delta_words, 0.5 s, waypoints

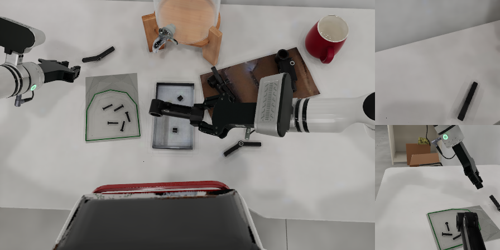R 25 649 220, -81 56 19, 20 -4 98, 30. L -279 712 360, 22 82 53, 92 0 -38, 25. Camera 796, 0 96 29, 100 0 0

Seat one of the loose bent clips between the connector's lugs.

R left 53 down 17 near 26 ccw 14 tipright 1 close 30 L right 0 tipaway 0 open 1
